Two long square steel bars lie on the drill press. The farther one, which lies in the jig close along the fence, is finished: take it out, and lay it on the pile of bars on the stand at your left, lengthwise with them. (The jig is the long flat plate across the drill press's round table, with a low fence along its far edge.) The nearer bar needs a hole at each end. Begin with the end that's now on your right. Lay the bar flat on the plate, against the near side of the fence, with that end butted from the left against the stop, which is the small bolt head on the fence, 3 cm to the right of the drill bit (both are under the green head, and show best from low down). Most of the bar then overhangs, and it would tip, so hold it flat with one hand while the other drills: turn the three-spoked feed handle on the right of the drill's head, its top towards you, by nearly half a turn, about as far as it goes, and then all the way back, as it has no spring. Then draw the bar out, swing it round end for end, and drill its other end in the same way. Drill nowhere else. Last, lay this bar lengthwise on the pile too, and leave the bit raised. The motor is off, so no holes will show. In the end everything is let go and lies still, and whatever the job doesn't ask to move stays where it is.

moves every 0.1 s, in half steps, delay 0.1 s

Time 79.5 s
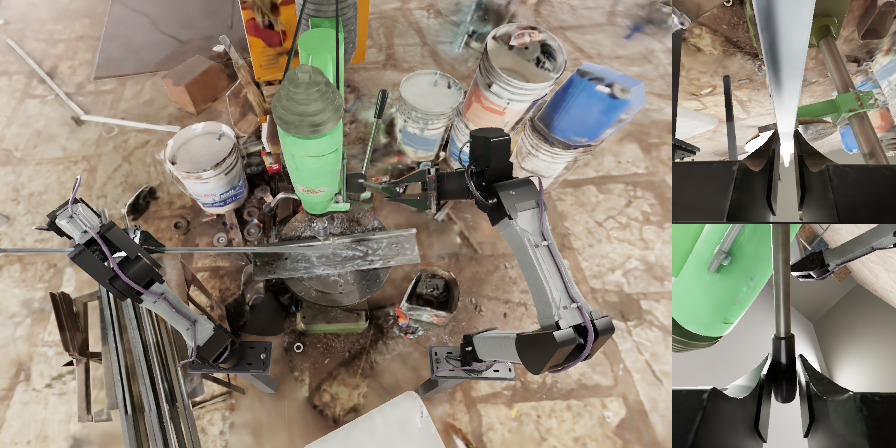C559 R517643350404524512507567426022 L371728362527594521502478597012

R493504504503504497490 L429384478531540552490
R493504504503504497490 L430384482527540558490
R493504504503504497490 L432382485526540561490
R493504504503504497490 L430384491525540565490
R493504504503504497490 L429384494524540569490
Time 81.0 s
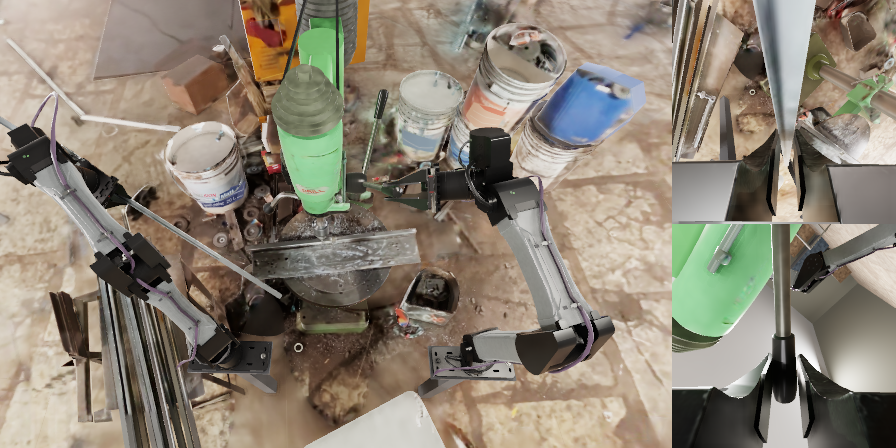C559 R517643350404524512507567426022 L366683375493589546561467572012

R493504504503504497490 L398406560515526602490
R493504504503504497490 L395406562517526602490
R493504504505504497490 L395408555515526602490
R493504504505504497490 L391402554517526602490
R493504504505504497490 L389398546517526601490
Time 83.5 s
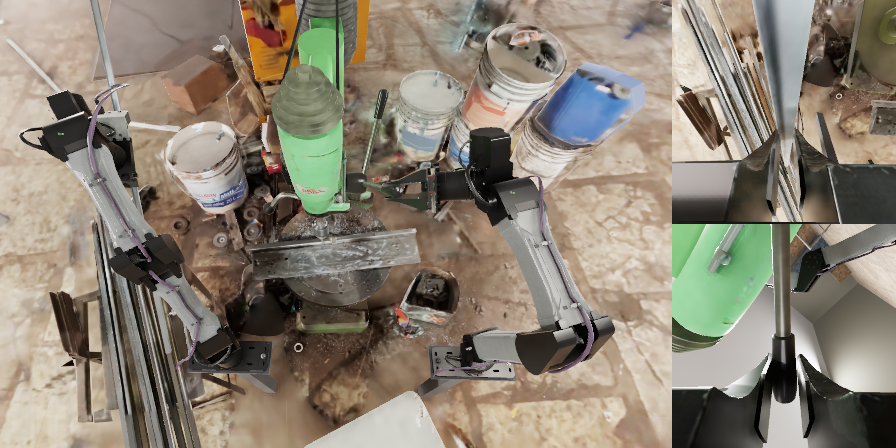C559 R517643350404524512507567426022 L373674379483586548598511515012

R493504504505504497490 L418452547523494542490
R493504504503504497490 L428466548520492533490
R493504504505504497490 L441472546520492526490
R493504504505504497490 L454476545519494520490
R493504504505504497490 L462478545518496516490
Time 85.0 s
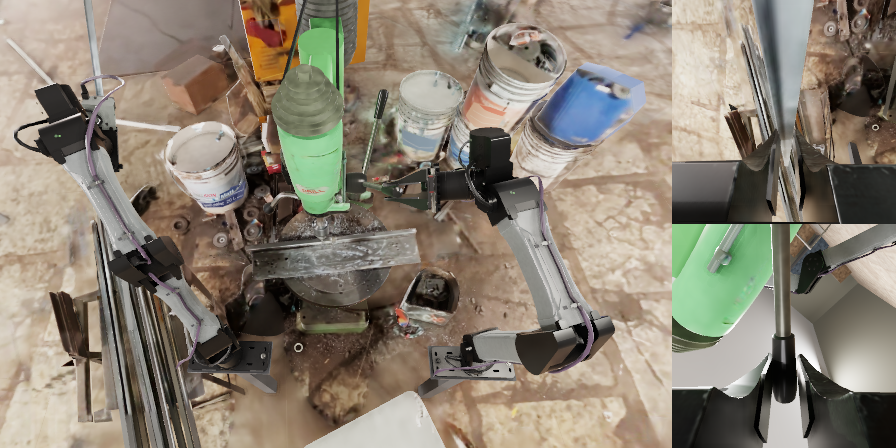C559 R517643350404524512507567426022 L362667385466575556594529518012

R493504502505504497490 L505496497
R493504504505504497490 L505496497
R493504504505504497490 L505496497
R493504504505504497490 L503496497
R493504502505504497490 L503496497
R493504504505504497490 L503496497
R493504504505504497490 L503496497
R493504504505504497490 L504496495
R493504502505504497490 L504496495
R493504504505504497490 L507496491498502501490
R493504504505504497490 L508494488495504503490
R493504502505504497490 L509494484495506505490
R493504504505504497490 L508492477492508506490
R493504504505504497490 L510492472490510507490
R493504504505504497490 L511492468487512509490
R493504504505504497490 L512494464485514510490
R493504504505504497490 L513494460482516512490
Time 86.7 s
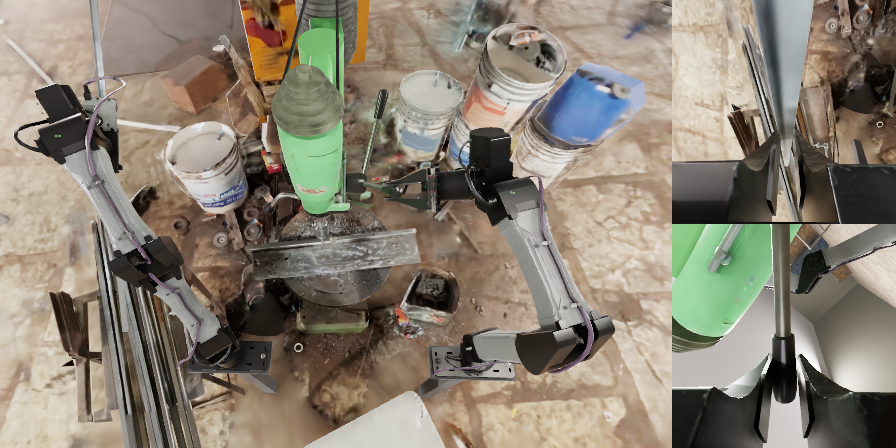C559 R517643350404524512507567426022 L362667385466576555594531514012

R493504502505504497490 L514496458482518512490
R493504504505504497490 L514498458480518513490
R493504502505504497490 L514502458480520513490
R493504504505504497490 L511504462478520512490
R493504504505504497490 L508508463478522510490
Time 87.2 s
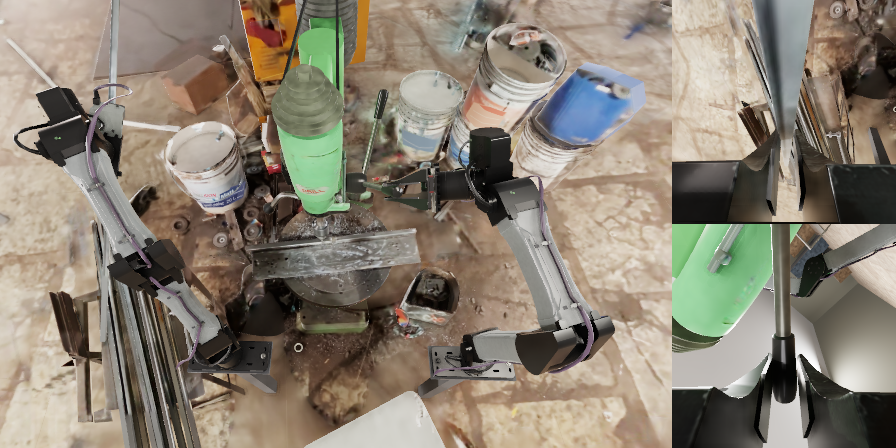C559 R517643350404524512507567426022 L363668381467579553593536504012

R493504502505504497490 L505508466478522510490
R493504504505504497490 L505512466478522510490
R493504504505504497490 L507514467478524510490
R493504504505504497490 L506516464477524508490
R493504504505504497490 L503514468479524509490
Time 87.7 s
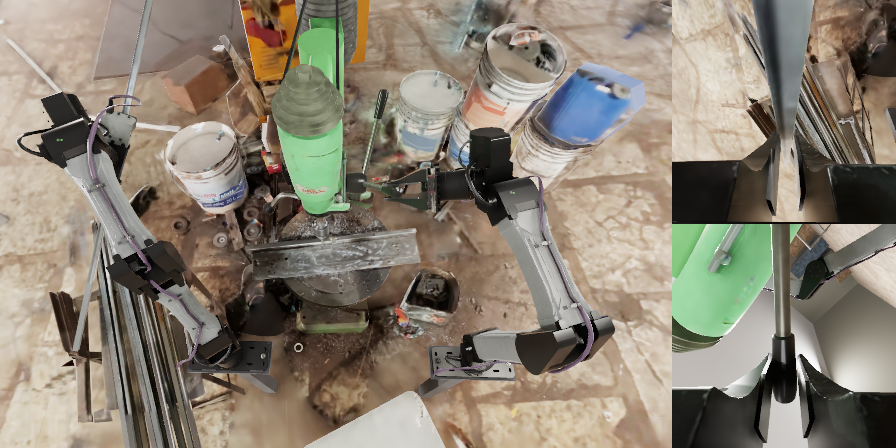C559 R517643350404524512507567426022 L364672378470583548591540487012

R493504502505504497490 L502514471481524509490
R493504504505504497490 L500520469479524509490
R493504502505504497490 L497520472479522507490
R493504504505504497490 L493516475481522509490
R493504502505504497490 L490518476481522509490
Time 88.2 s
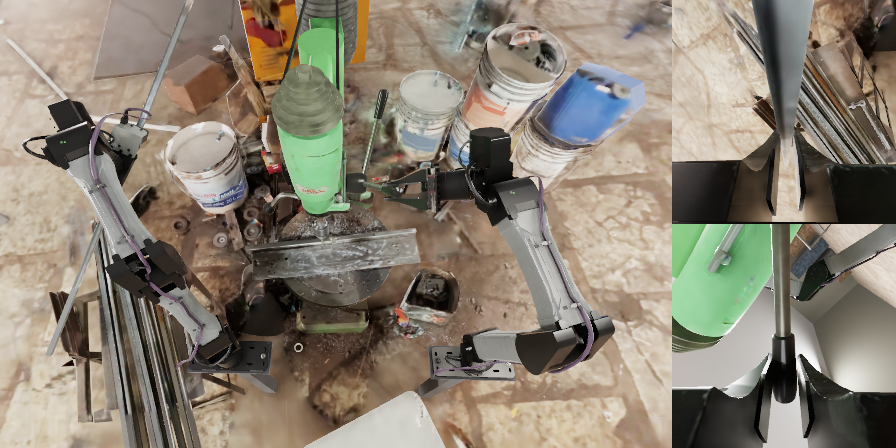C559 R517643350404524512507567426022 L364675376473586543587541473012

R493504502505502497490 L490522476481522509490
R493506502 L489522474481522507490
R493506502 L487520473481520507490
R493506502 L488516476483520508490
R493506502 L490516476483518508490
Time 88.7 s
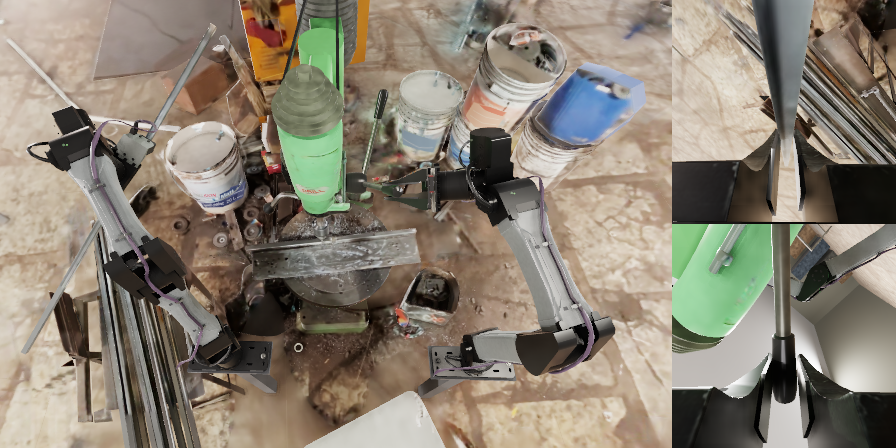C559 R517643350404524513507566426022 L362681375475589539582540460012

R493506502 L492516477483518508490
R493504502 L493514475484516506490
R493504502 L493510473486514506490
R493506502 L491510473486512506490
R493506502 L494508471486510504490
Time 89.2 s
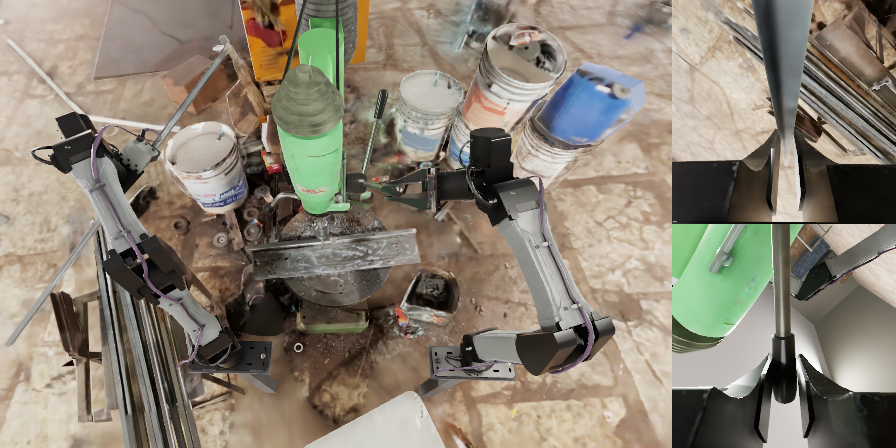C559 R517643350404524513507566426022 L360685375476590536577540451012

R493506502 L496506472488510505490
R493506502 L497502472488508505490
R493506502 L497500472491506504490
R493506502 L499498473491504504490
R493506502 L499496473491502502490
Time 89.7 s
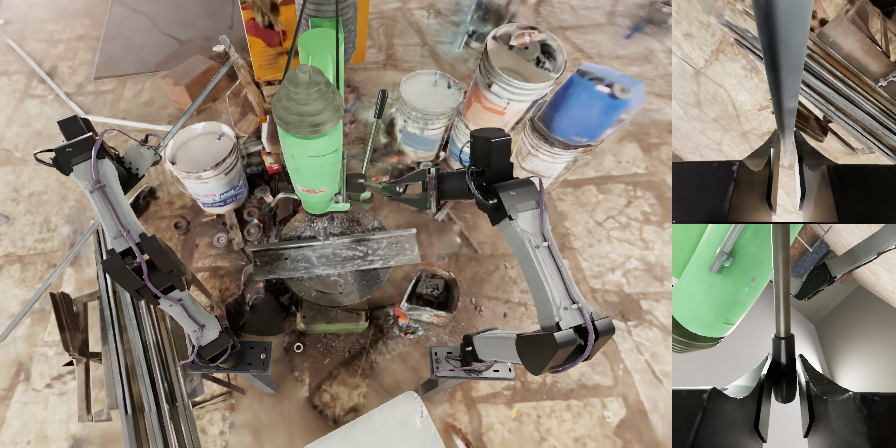C559 R517643350404524513507566426022 L359686376476590536574541447012

R493506502 L502496471491502502490
R493506502 L502496470491502502490
R493506502 L502496471491502502490
R493506502 L505498474492500500490
R493506502 L505504481490500499490
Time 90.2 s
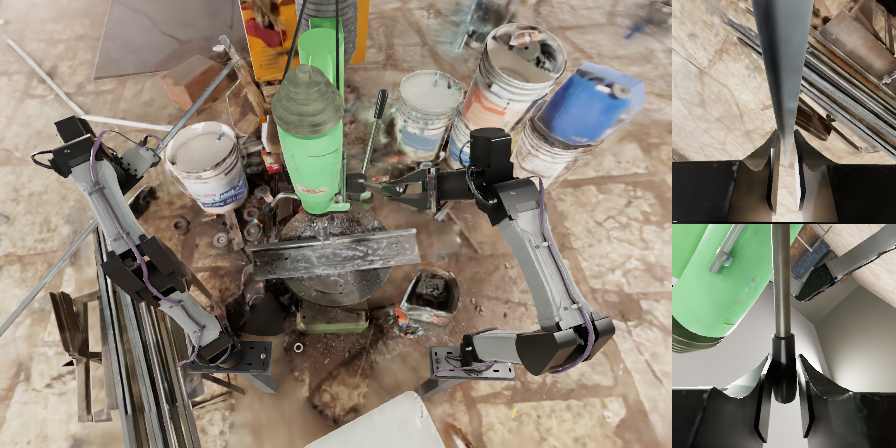C559 R517643350404524513507566426022 L358685374475590536573542446012

R493506502 L504508485490498497490
R493506502 L503508490494498498490
R493506502 L501506496
R493506502 L499504502
R493506502 L499504504
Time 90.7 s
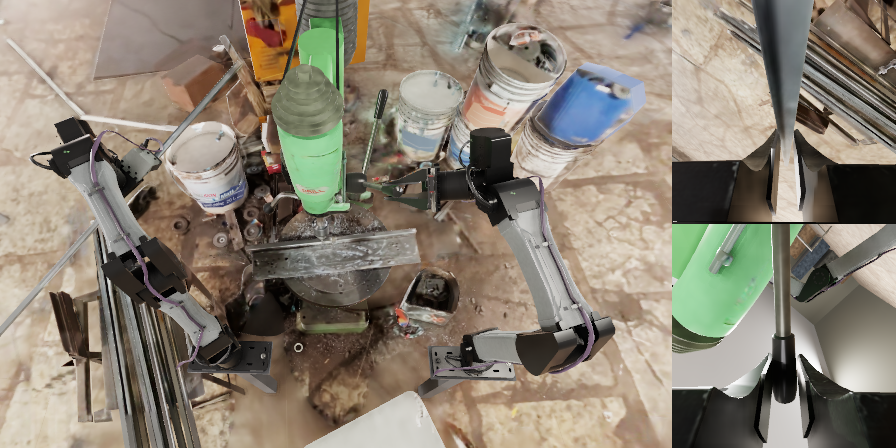C559 R517643350404524513507566426022 L359685372475591533573540444012

R493506502 L499504504
R493506502 L499504504
R493506502 L501504504
R493506502 L499504502
R493506502 L499502504
R493506502
R493506502 L499498504
R493506502 L499498504
R493506502 L499500504
R493506502 L497502503500502500490
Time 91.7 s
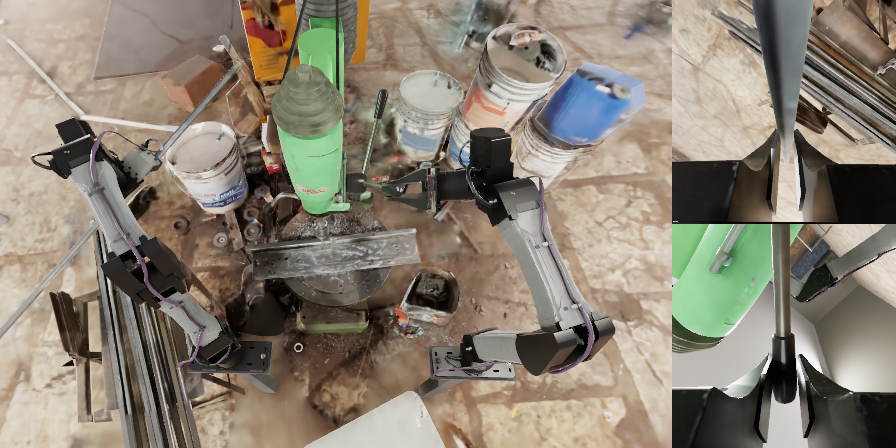C559 R517643350404524513507566426022 L359686371476592532573539444012

R493506502 L498506501498504501490
R493506502 L496510501496506501490
R493506502 L492518498491508502490
R493504502 L490524497489512503490
R493506502 L487530494486516504490
R493506502 L483534493484518506490
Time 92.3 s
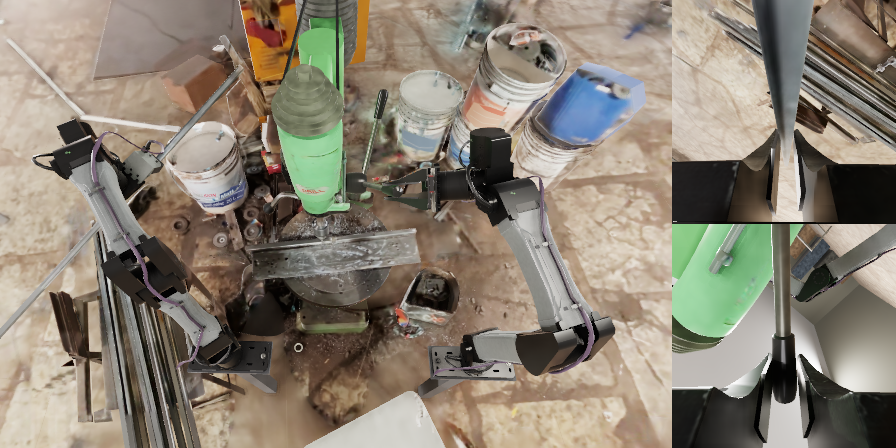C559 R517643350404524513507566426022 L359688371477592530572537442012

R493506502 L481534493483518508490
R493506502 L478534490483520508490
R493506502 L477538487481520507490
R493506502 L478540483479522509490
R493506502 L478542481477522508490
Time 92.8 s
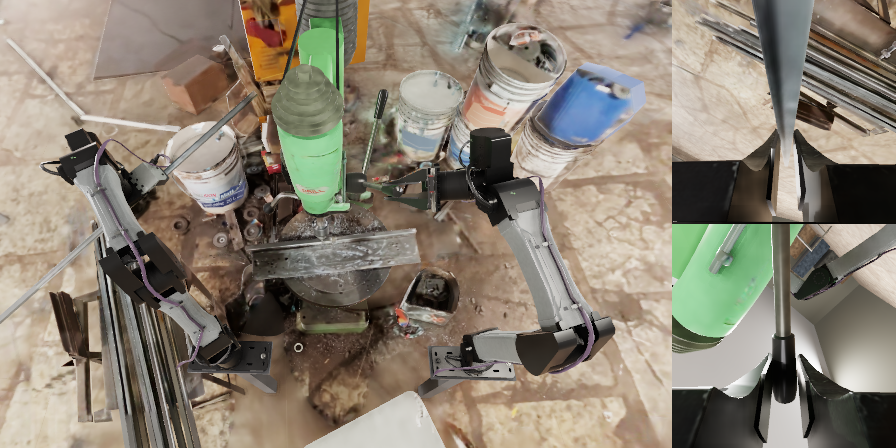C559 R517643350404524513507566426022 L357695370478595524565532432012

R493506502 L478546481475524507490
R493506502 L481546480475524507490
R493506502 L479548478475524507490
R493506502 L482552476473522507490
R493506502 L483550472473522507490
